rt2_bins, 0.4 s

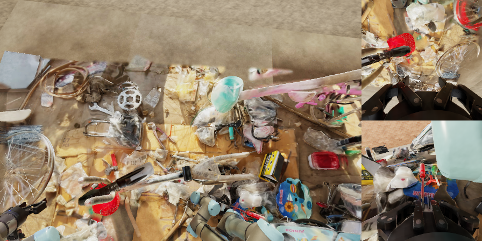R 174 -456 45, -32 -75 -58, -84 51 -19, 21. L 381 513 568, 45 -3 -89, 3 100 -2, 87. Camera 235 -127 1615, 37 -7 -93, -19 -98 0

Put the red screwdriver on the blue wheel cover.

0 136 145 171 130 129 124 110 128 128 128 128 128 128 1
